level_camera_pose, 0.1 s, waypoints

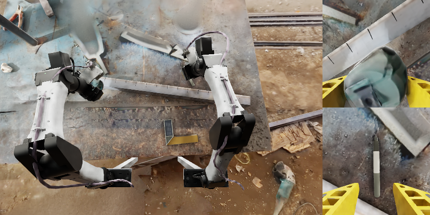R 162 720 345, -10 94 32, 91 -5 42, 45. L -299 697 250, 14 96 25, 77 5 -63, 74. Camera 804, 2 98 22, 100 -2 0
R540680336490594532591495542045 L425674312514596525577505437074

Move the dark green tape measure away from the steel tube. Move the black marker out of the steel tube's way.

R541680336490594532590495542046 L413680305515597519576501435033
